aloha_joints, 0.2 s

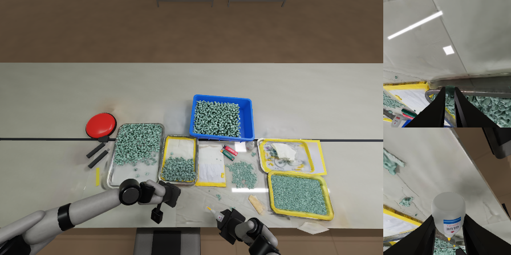R joints -78 64 -123 -91 -125 5 15, 286 -295 57, 25 36 -90, -82 57 0, 29. L joints -49 18 -73 -89 -74 -38 -39, 384 -106 58, 14 -35 -93, 44 86 -26, 10. Camera 338 -176 791, 45 0 -89, 1 -100 0
[-0.864, 0.317, -1.280, -1.557, -1.292, -0.670, -0.682, 0.11, -1.354, 1.114, -2.142, -1.581, -2.177, 0.081, 0.257, 0.33]

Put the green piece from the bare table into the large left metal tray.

[-0.856, 0.319, -1.257, -1.546, -1.355, -0.708, -0.537, 0.07, -1.364, 1.108, -2.139, -1.594, -2.167, 0.064, 0.253, 0.21]
